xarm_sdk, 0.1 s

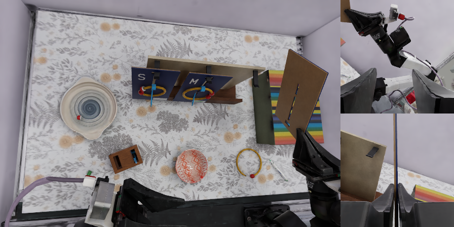R 321 -202 304, 96 25 16, 20 -94 27, 4. L 171 134 345, 37 -84 41, -65 7 75, 44. Camera 315 218 702, 12 -19 -97, -1 -98 19
right.set_servo_cartesian([321.1, -202.3, 304.2, 59.5, -71.5, 133.8])
right.set_gripper_position(36)
left.set_servo_cartesian([171.5, 133.7, 344.6, 61.7, -31.2, 39.6])
left.set_gripper_position(399)

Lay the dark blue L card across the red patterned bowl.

right.set_servo_cartesian([304.7, -174.4, 301.0, 32.0, -78.9, 172.1])
right.set_gripper_position(0)
left.set_servo_cartesian([171.7, 133.9, 344.6, 61.7, -31.2, 39.6])
left.set_gripper_position(408)
